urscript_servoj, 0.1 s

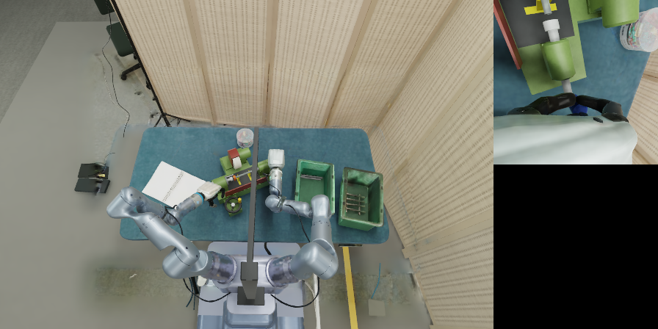R joints 62 -108 37 -72 -28 73 -67, 561 -93 162, 34 8 -94, 91 21 35, 0, tips 2 108 95, -19 116 128, -26 79 87, -42 75 79, -59 69 78. L joints -51 -51 2 -125 51 44 17, 323 165 170, -22 -34 -91, 84 -55 1, 43, tips 3 87 123, 21 125 146, 30 69 105, 44 68 91, 58 62 77. Camera -152 -7 1407, 48 3 -88, 3 -100 -2
servoj([1.0828, -1.8878, 0.6468, -1.2584, -0.4811, 1.2723, -1.1699]) # right
rq_move(255) # right
set_thumb([0.002, 0.108, 0.095]) # right
set_index([-0.019, 0.116, 0.128]) # right
set_middle([-0.026, 0.079, 0.087]) # right
set_ring([-0.042, 0.075, 0.079]) # right
set_little([-0.059, 0.069, 0.078]) # right
servoj([-0.8987, -0.8904, 0.0273, -2.1810, 0.8920, 0.7609, 0.2994]) # left
rq_move(150) # left
set_thumb([0.003, 0.087, 0.123]) # left
set_index([0.021, 0.125, 0.146]) # left
set_middle([0.030, 0.069, 0.105]) # left
set_ring([0.044, 0.068, 0.091]) # left
set_little([0.058, 0.062, 0.077]) # left

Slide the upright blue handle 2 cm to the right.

servoj([1.0701, -1.8734, 0.6421, -1.2537, -0.4847, 1.2596, -1.1627]) # right
set_index([-0.019, 0.115, 0.128]) # right
rq_move(156) # left
set_thumb([0.004, 0.087, 0.123]) # left
